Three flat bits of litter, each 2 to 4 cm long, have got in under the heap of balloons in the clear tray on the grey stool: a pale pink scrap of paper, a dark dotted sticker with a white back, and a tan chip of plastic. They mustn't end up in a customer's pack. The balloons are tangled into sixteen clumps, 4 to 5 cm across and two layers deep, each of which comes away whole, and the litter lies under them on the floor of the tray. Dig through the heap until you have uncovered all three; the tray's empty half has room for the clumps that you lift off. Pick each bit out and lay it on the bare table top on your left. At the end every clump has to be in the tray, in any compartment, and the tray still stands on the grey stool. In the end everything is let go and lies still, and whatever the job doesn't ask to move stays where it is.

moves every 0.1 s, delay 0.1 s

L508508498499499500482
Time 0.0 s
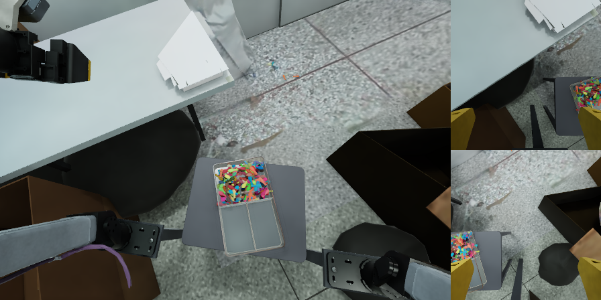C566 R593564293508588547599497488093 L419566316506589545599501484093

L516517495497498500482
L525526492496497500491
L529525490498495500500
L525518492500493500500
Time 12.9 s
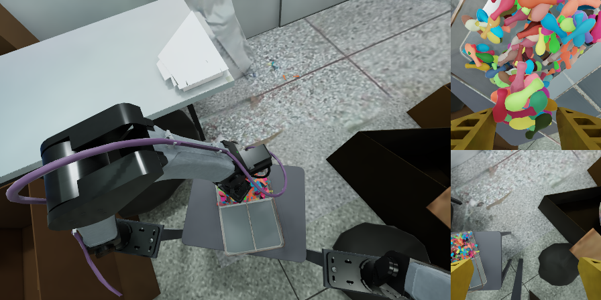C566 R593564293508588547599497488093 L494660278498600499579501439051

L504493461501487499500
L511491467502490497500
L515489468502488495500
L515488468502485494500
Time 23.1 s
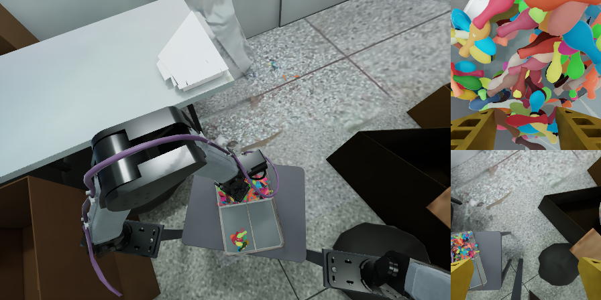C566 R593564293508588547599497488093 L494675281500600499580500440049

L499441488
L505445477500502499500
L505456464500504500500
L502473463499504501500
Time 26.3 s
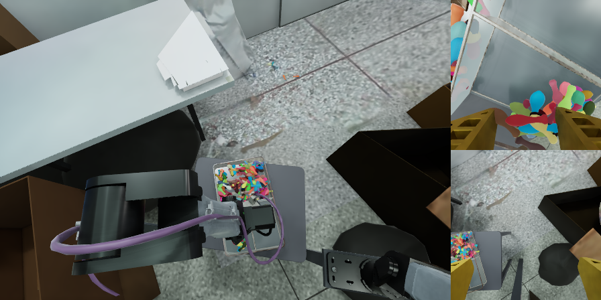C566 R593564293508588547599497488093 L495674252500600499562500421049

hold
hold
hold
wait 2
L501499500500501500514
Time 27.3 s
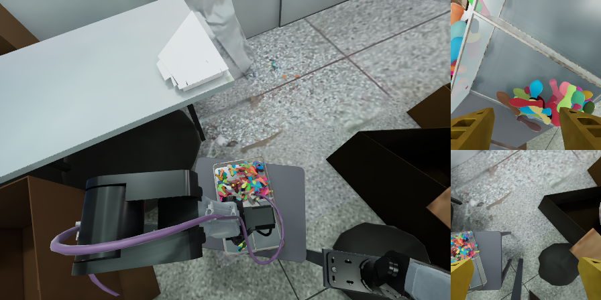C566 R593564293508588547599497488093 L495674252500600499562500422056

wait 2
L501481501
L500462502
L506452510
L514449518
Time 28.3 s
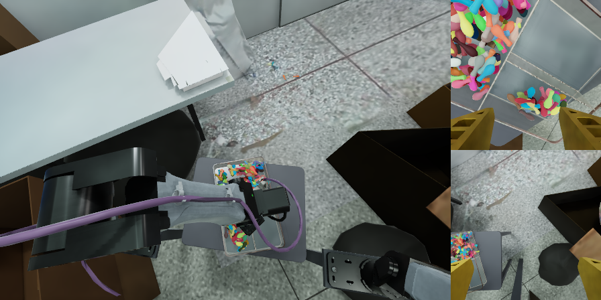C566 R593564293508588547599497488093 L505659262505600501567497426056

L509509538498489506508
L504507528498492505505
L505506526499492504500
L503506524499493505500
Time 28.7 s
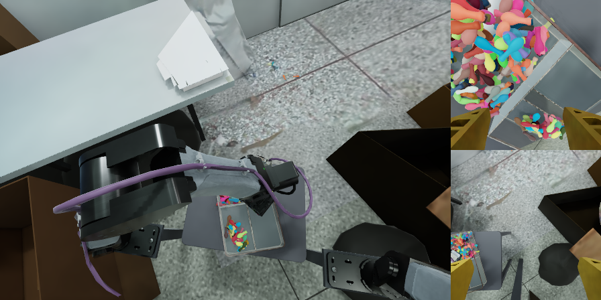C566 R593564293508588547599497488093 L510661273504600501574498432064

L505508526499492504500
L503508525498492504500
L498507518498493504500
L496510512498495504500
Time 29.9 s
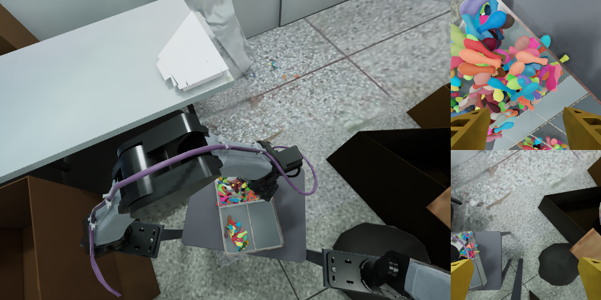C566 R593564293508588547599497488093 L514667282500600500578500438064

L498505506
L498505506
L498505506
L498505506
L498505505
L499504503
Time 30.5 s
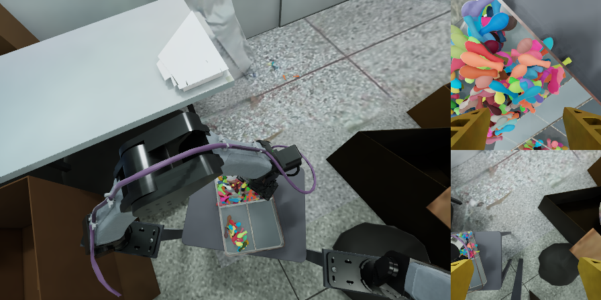C566 R593564293508588547599497488093 L514668283500600500579499439064

L499503501
hold
hold
hold
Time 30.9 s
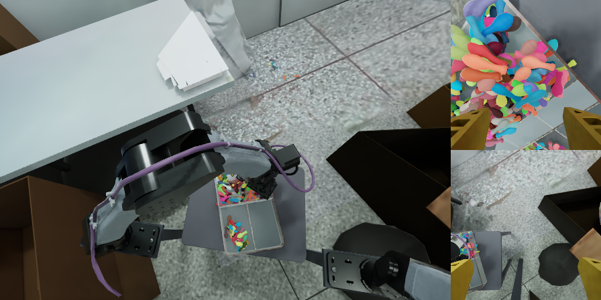C566 R593564293508588547599497488093 L514669283500600500580500439064

L501502500
L502504501
L502506501
L503507501
L503506501
L504505501
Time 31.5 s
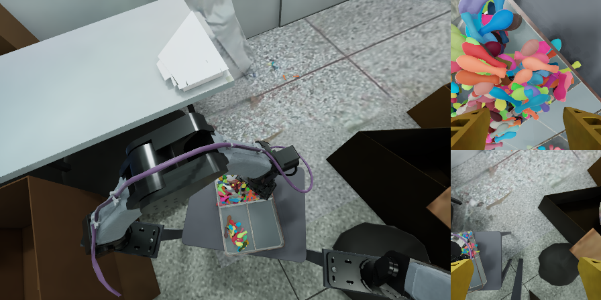C566 R593564293508588547599497488093 L513672283499600499580500440064

L504505501
L503505501
L502506501
L502506500
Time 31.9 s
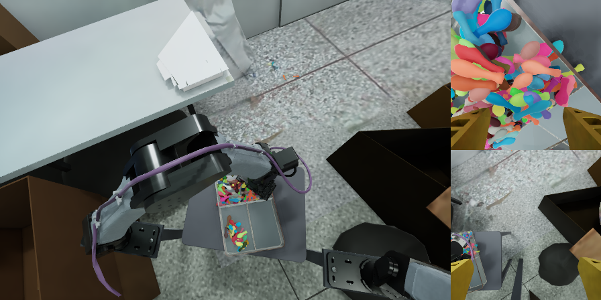C566 R593564293508588547599497488093 L513673283499600499580500440064

L501505500
L500504500
L500502500500500500494
L499502499500500501494
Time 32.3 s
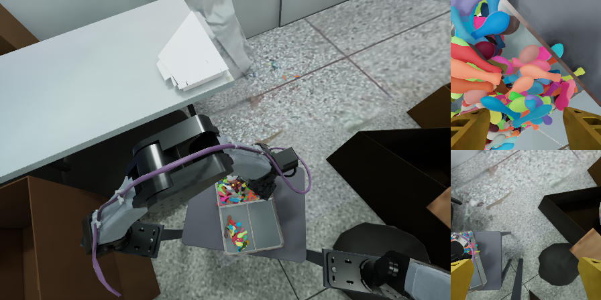C566 R593564293508588547599497488093 L514674283500600500580499440061

L499502499499500501488
L499501499500500501488
L500500500500500500488
L501499500500500500488
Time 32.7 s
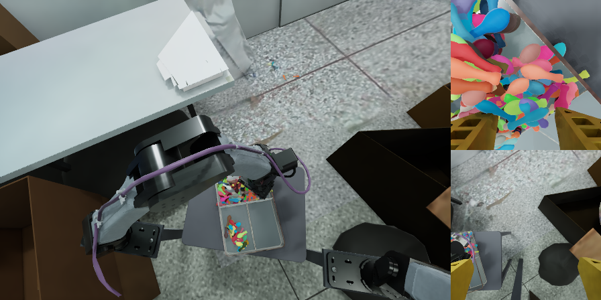C566 R593564293508588547599497488093 L513675283500600499580500440045

L501499500500501500488
L501499500500500500488
L500499500500500500494
L500499500500500500494
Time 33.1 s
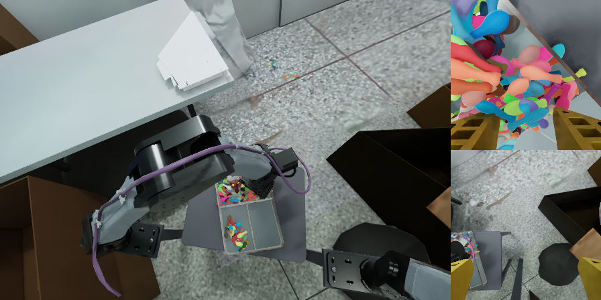C566 R593564293508588547599497488093 L514675283500600499580500440045

L498484499500500500494
L497469499500500500504
L498453493
L501438488
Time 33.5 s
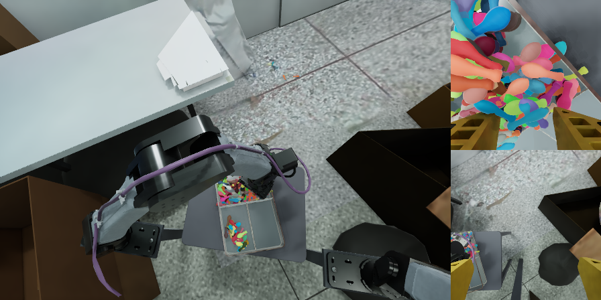C566 R593564293508588547599497488093 L513673283498600499580501440044

L506442475500498498500
L507455462500496499500
L506470451499494501500
L501481460499494502500
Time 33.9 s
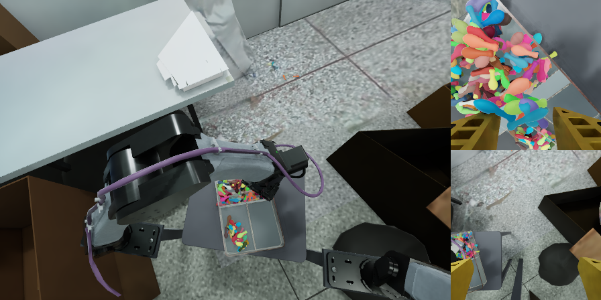C566 R593564293508588547599497488093 L517661275501600500581499442044

L500487464500489501500
L502491464500484500500
L503495460500482499500
L503495453500479499500
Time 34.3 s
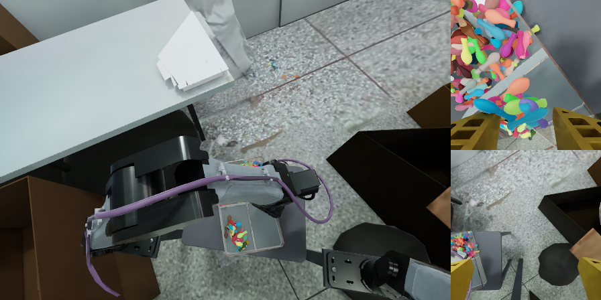C566 R593564293508588547599497488093 L518661265499600499587500451044

L503495451500475499500
L503493467500480499500
L503494469500478499500
L505495467500476498500
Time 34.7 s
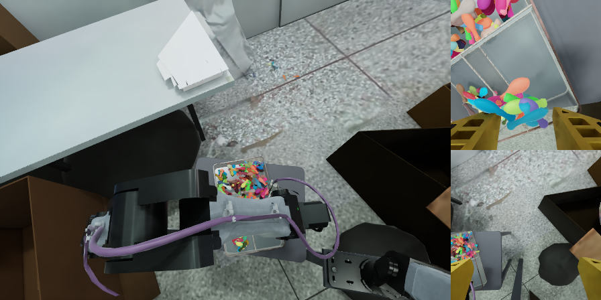C566 R593564293508588547599497488093 L520661252498600500594501467044

L504495473500480498500
L504505476500486498500
L505513483500490498500
L504519487500492499500
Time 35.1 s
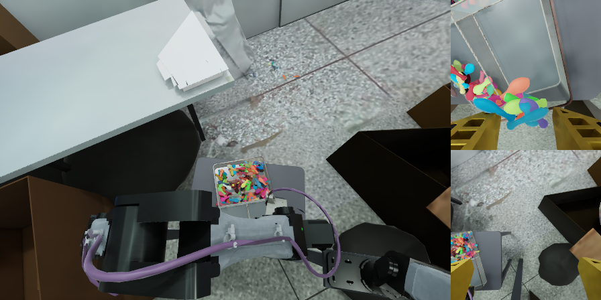C566 R593564293508588547599497488093 L521662245500600500599500483044

L502522488500495500500
L502519489
L504513492
L505510495
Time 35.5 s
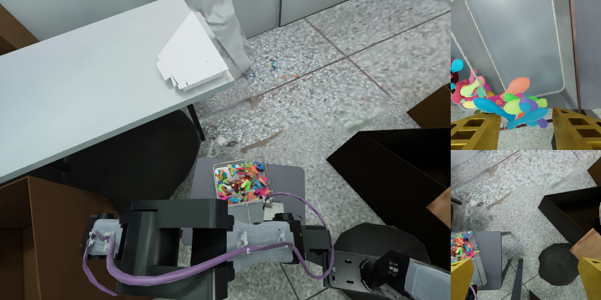C566 R593564293508588547599497488093 L520668243498600500599502488044

L504510496
L502511496
L501511496
L501510496
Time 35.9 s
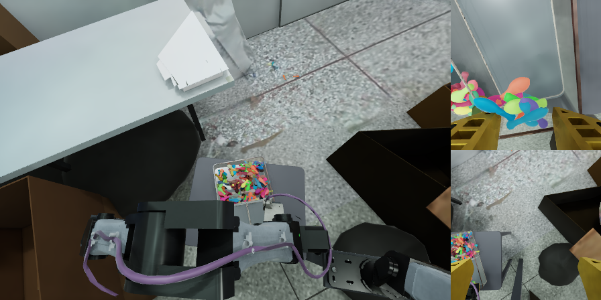C566 R593564293508588547599497488093 L521671243499600500599501488043

L501507496
L501504496
L500503496
L500502496
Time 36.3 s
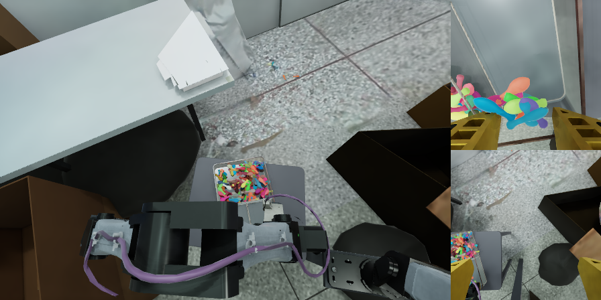C566 R593564293508588547599497488093 L521672243499600500599501488043

L500502496
L500502496
L499502496
L499501496
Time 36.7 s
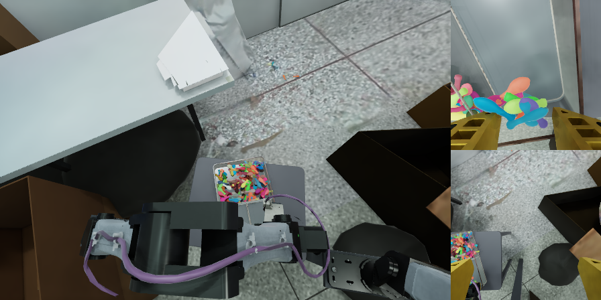C566 R593564293508588547599497488093 L521673243500600500599500488043

L499501498
hold
hold
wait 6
L499500500500500500514
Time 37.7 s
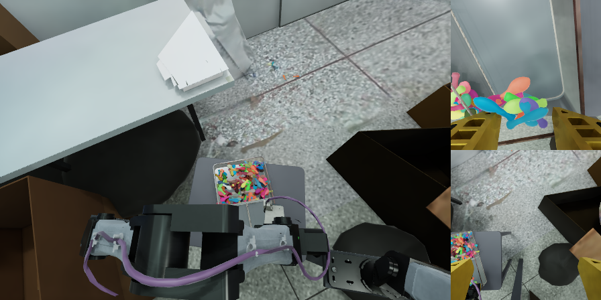C566 R593564293508588547599497488093 L521673242500600500599500487043

L499500500500500500507
hold
hold
hold
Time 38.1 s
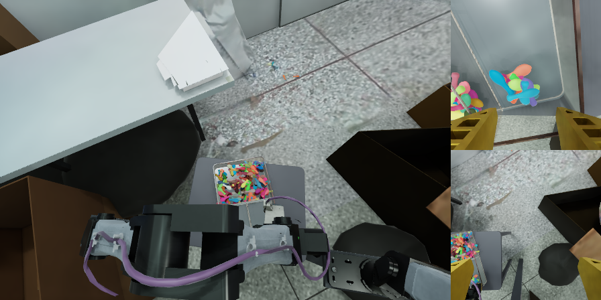C566 R593564293508588547599497488093 L522673242500600500599500487050

hold
L498500500
L497483502
L496466503
L496454516
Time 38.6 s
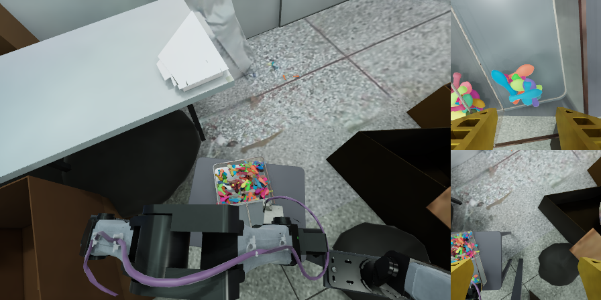C566 R593564293508588547599497488093 L520673242499600500599501487050

L497443528
L498454540500503498500
L493471548500506499500
L488487548500510501500
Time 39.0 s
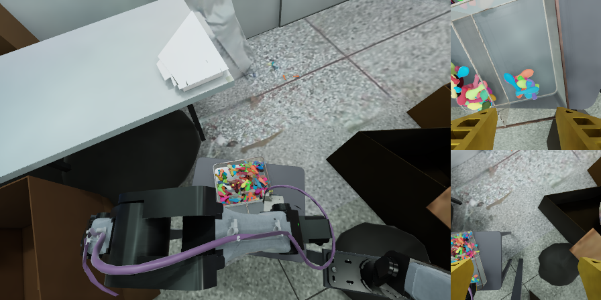C566 R593564293508588547599497488093 L520663252502600500599498490050

L488492535500511502500
L492491534500512500500
L493491536500513500500
L491493543500514500500
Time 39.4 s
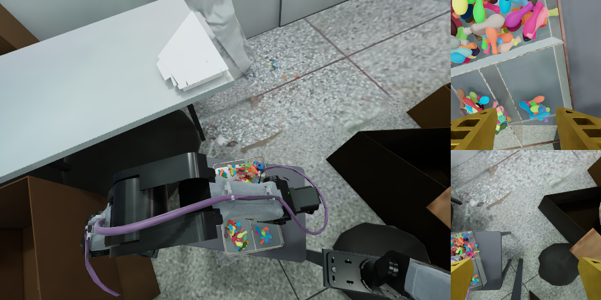C566 R593564293508588547599497488093 L517664263500600500599500483050

L490493548500515500513
L490493548500517500513
L492493546500519500507
L494494545500520500500
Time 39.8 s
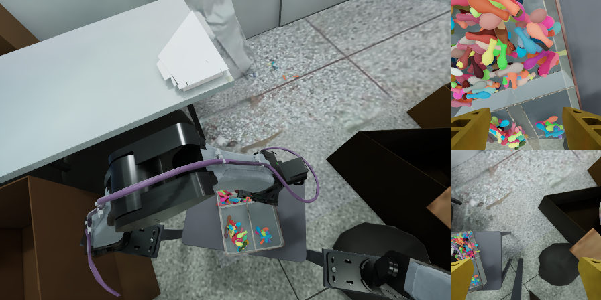C566 R593564293508588547599497488093 L513663278500600499597500474063

L495496543500518500500
L495499538500516500500
L494501531500514501500
L496500526499513501500
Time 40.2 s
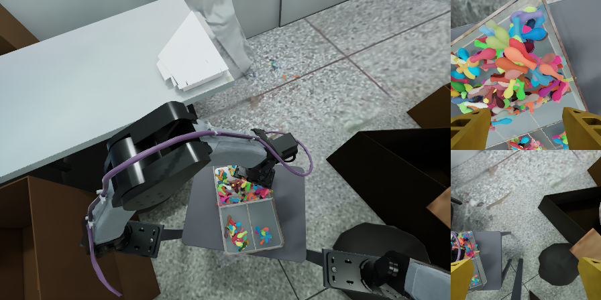C566 R593564293508588547599497488093 L511664290501600500593499463063

L498498519499511501500
L500500514500508501500
L499503510500506501500
L500505508500505501500
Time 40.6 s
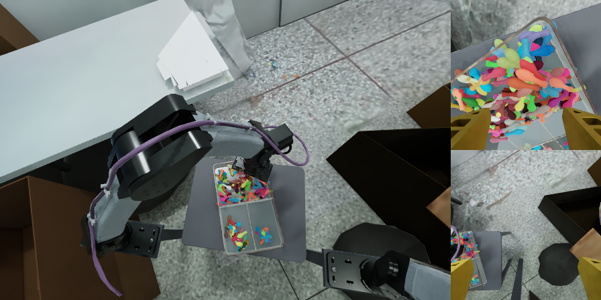C566 R593564293508588547599497488093 L510665294500600499590500457063

L500506509500504500500
L502504511
L504504512501502498500
L506504512501502498500
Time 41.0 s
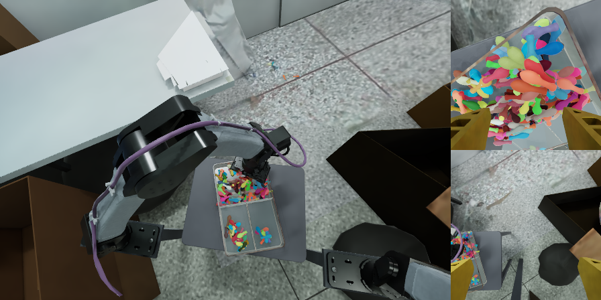C566 R593564293508588547599497488093 L508668294498600498590501456063

L507502511501502497500
L508499511502502497500
L508496511502502497500
L508495511502502497500
